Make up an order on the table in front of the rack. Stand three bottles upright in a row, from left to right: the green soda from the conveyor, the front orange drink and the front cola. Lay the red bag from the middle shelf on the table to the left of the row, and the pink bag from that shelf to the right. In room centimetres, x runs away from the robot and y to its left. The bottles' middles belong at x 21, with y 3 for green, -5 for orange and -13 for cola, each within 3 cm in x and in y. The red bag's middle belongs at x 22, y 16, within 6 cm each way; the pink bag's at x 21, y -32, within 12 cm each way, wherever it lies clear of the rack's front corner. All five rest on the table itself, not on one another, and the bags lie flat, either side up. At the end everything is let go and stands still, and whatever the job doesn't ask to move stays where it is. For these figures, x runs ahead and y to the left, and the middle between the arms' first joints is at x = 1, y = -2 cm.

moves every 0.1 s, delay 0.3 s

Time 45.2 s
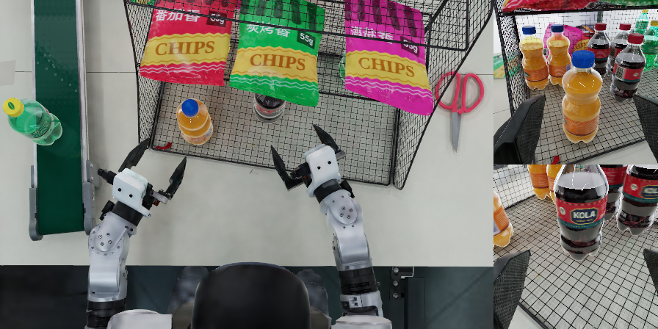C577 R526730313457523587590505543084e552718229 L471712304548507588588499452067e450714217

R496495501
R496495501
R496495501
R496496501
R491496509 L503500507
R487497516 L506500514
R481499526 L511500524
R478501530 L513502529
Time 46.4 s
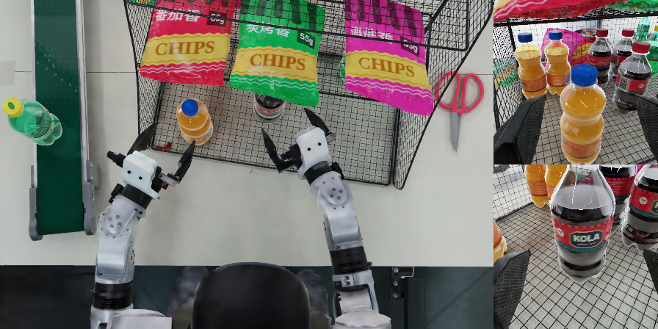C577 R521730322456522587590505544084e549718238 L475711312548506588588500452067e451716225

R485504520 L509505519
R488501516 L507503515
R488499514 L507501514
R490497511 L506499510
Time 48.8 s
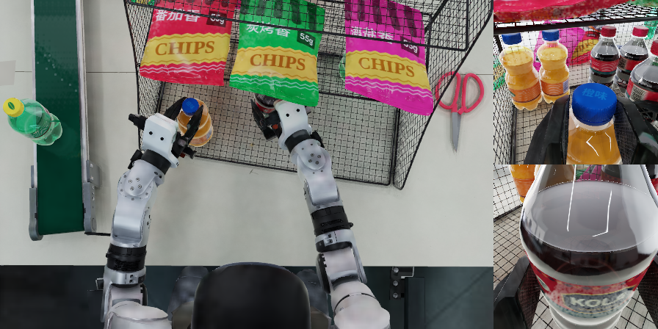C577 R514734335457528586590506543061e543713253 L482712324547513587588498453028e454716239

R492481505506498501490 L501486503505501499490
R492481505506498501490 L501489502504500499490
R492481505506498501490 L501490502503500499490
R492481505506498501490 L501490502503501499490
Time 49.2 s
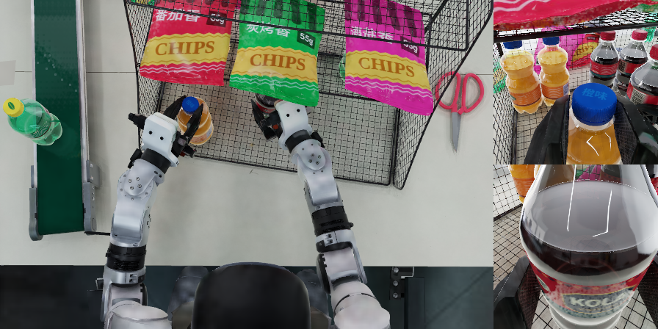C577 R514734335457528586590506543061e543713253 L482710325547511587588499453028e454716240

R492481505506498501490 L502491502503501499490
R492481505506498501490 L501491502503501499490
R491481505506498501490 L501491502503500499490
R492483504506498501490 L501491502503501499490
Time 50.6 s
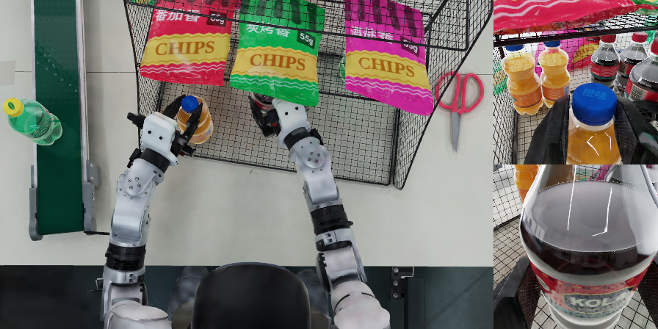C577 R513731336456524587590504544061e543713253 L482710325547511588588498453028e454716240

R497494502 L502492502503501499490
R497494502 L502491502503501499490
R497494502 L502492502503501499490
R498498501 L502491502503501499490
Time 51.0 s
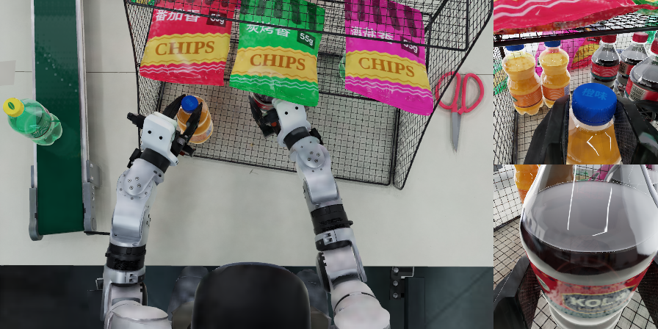C577 R513731336456524586590504544061e543712253 L482710325547511588588498453028e454716240

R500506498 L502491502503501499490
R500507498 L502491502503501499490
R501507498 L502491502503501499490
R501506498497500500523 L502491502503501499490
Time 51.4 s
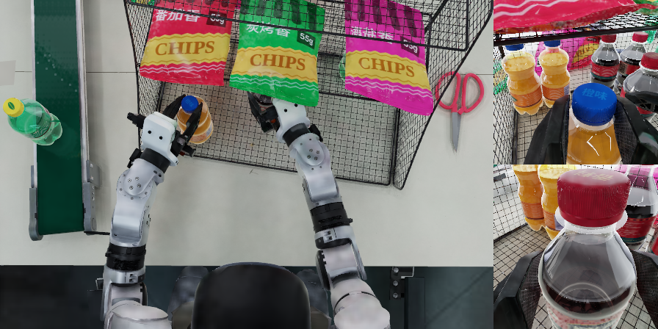C577 R512727337455520587589503545060e543712254 L482710325547511588588498453028e454716240

R500506498497500500523 L501493501
R500506498498500500517 L500496501
R501505498 L499498500
R501504498
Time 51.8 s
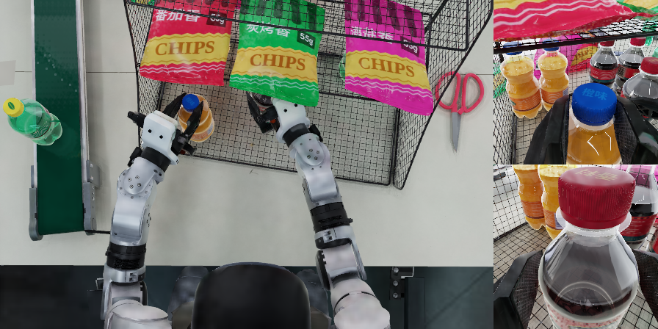C577 R512728337455521587589503545072e543712254 L482709325548509587588498452028e454716240

R501506498
R501506498
R501513499
R500519501
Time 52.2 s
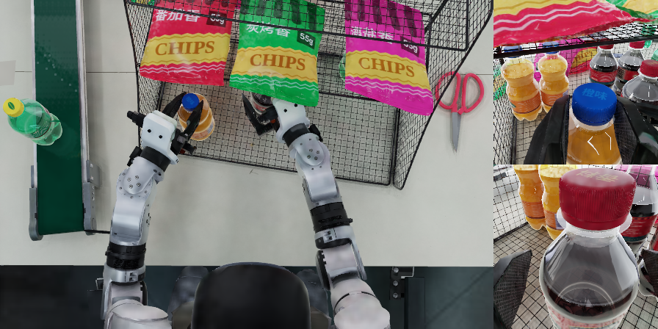C577 R512727337455521587589503545082e543712254 L482708325548508587588498452028e454716240

R500523502
R500521501
R501516500498501499464
R502510499498501499464
R501506499498501499477
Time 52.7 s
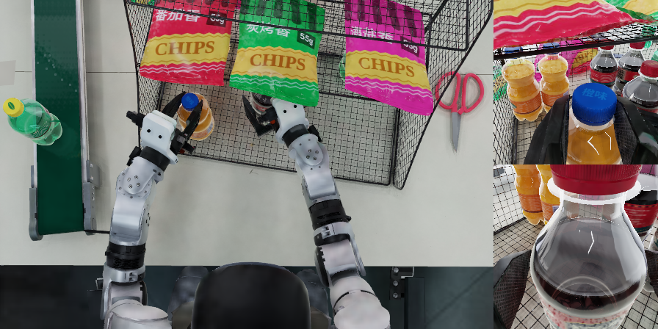C577 R512732338455521587589503545082e542711256 L482708325548508587588499452028e454716240

R501505499499500499486
R501505499499500499486
R501505499498500499486
R502498497
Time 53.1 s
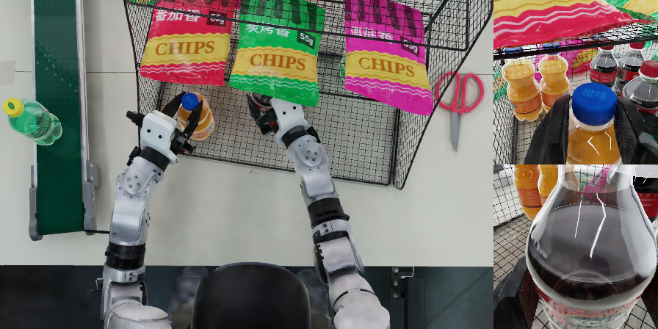C577 R512734338455521587589504545061e541710257 L482708325548508587588499452028e454716240

R503490496
R503488494
R503488495
R502488496
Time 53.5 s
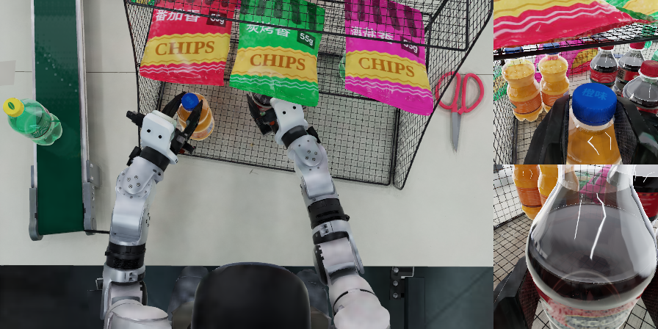C577 R512733338455523586589504545061e542711256 L482708325548508587588499452028e454716240

R503490495
R503491496
R502492498
R500494500
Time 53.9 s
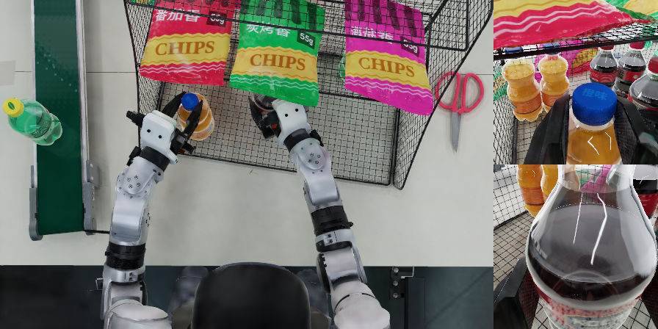C577 R513731335455524586589504545061e543713253 L482708325548508587588499452028e454716240

R500496501
R500497500
R500497500
R500497500
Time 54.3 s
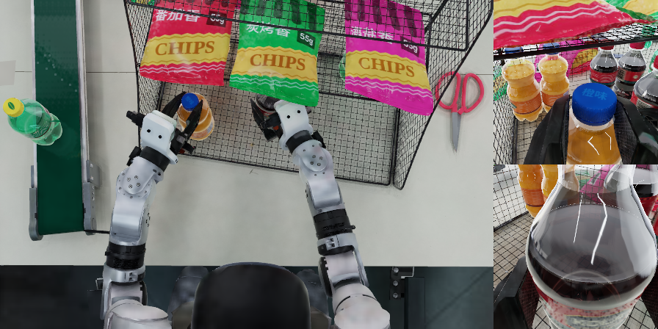C577 R514730334455524586589504545061e544714251 L482708325548508587588499452028e454716240

R500496501
R500496501
R500496501
R500496501
R500496501
R500497501
R500497501
R500497501
R500498501
R505497492 L504500493500501500490
R510496483 L507500486500503500490
R514493472501498500490 L514500479500505500490
R514490467502497501490 L518500477500507500490
R513488467502496501490 L519500477500508500490
R511488466502496501490 L521500477500509500490
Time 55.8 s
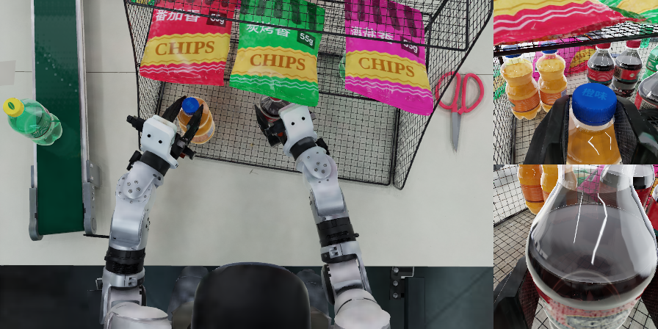C577 R517731330456525586589504544061e546715247 L483708322549508587587499451028e454716238

R512490464502496501490 L522500476500510500490
R513491461502496501490 L524501474500510500490
R510492473502498501490 L518501481500507500490
R510492474502498501490 L519500480500508500490
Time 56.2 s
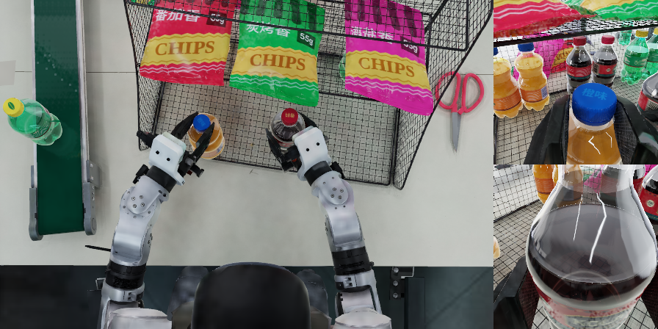C577 R521729318452524585588504548061e551718236 L488708314556508582583499444028e453716233

R511495469501497501490 L521500478500508500490
R514498461501496500490 L525501474500510500490
R510495472502497501490 L520501480500508500490
R510495473502497501490 L519501480500507500490
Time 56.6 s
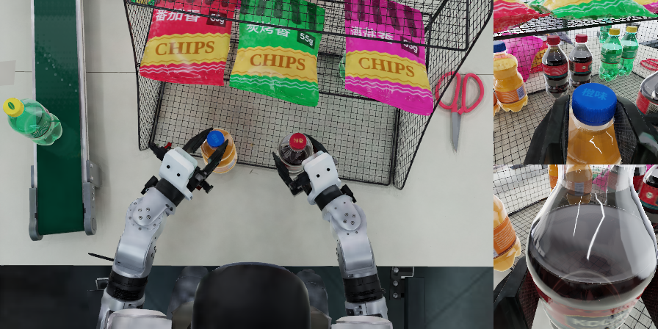C577 R524728307449523583586504551061e554718225 L494708307564507577577499436028e453716229

R513499469501497501490 L520502478500508500490
R517503462501497500490 L525503473499509500490
R512500475 L518502481500507501490
R511500478502498500490 L521502478500507501490
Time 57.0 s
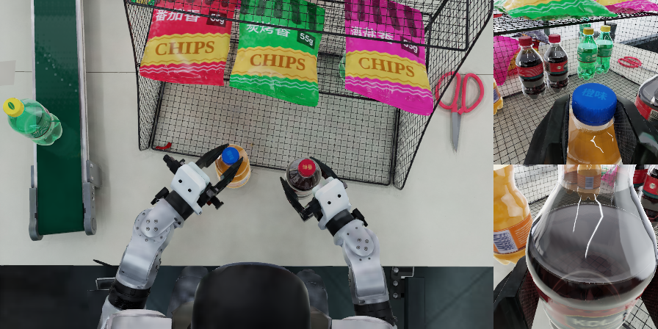C577 R528727295445523581583504555061e557715214 L501708300571507570570499429028e453716226

R513505476501498500490 L524503473500508501490
R514509476 L524503473499508500490
R511511486 L522503475500508499490
R508512492 L519504478500507500490
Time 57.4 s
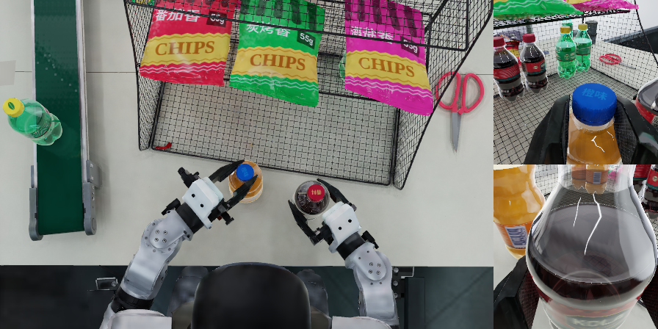C577 R531728284442522578581504559061e558711205 L509708291578508562562499422028e452716223

R506514494 L516504480499506500490
R505516495 L514506483499504500490
R504516496 L512506485499503499490
R503515495 L510507488
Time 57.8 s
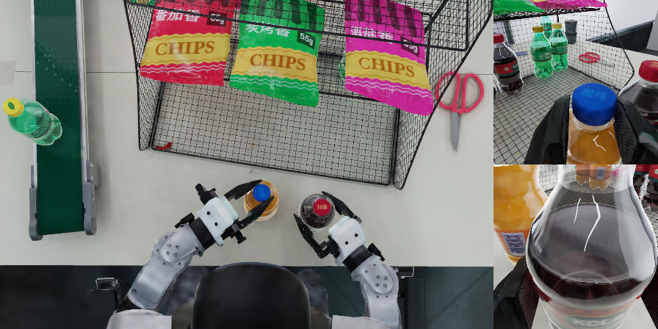C577 R533730281441520578580503559061e558709202 L514709284583507556556499417028e453715220

R503511495 L507509492499502500490
R502507495 L504510495
R502506496 L503511496
R503505496 L503511496
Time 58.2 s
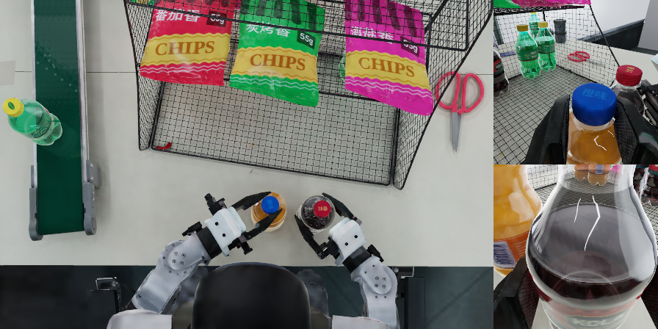C577 R533734281442520579581503559061e557710203 L517710280585507553553500415028e453715218

R503505496 L503512496
R503505495 L503511496
R503505495498500500524 L503508497499500500530
R503505495498500500524 L503504497499500499530
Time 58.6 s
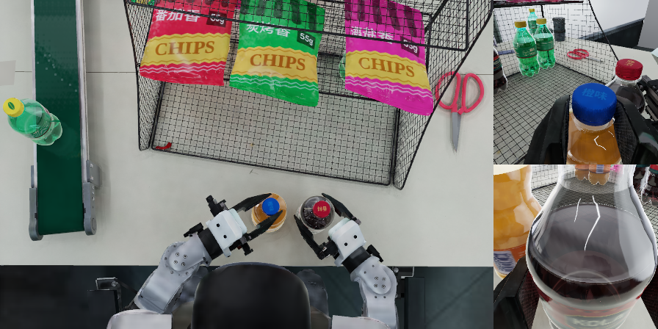C577 R533734281441520579580503559061e557710203 L517713280585507552552500415028e453715217

R504507495497501500518 L502505497498500500522
R505511495495502499500 L502509497496500501500
R505511495495502499500 L502509496496500501500
R505511494495502499500 L502510497496500501500
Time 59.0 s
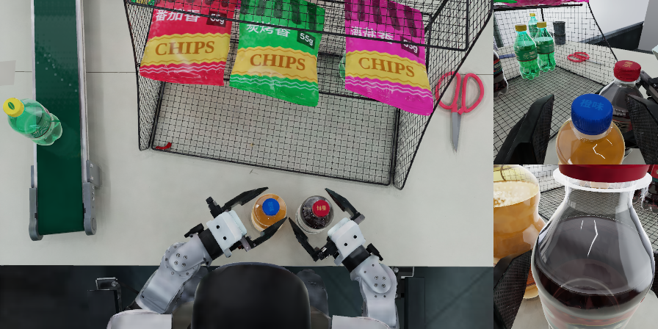C577 R533732281440518578580502561082e557710204 L517713280585504552552501415055e453715217

R505511494495502499500 L502509497496500501500
R505511494495501499500 L502510497495500502500
R505511494495501499500 L502509496495500502500
R505511494494502499500 L502509496496500501500
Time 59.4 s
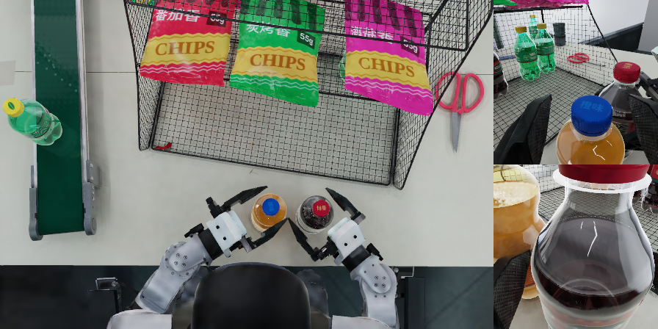C577 R533732282440517578580501561083e557710204 L517712280585504552552502415057e453715217

R505511494494502499500 L502508497497500501500
R505511494495502499500 L502508497496500501500
R505510494495501499500 L502510497495500501500
R505510494495501499500 L502510497496500501500
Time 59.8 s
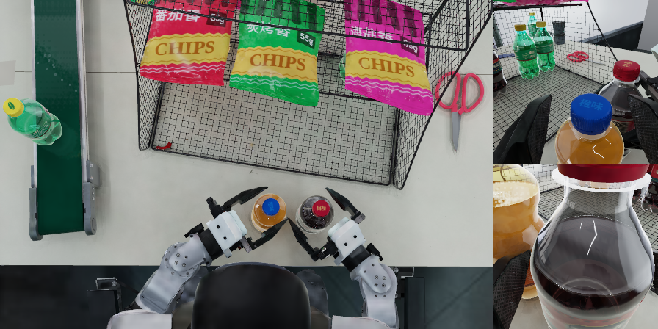C577 R533732282440518578580502561083e557710204 L518713280585504552552501415057e453715217

R505511494495502499500 L502508497496500501500
R505511494495502499500 L502508497496500501500
R505510494495502499500 L502509497496500501500
R505510494495502499500 L502508497496500501500
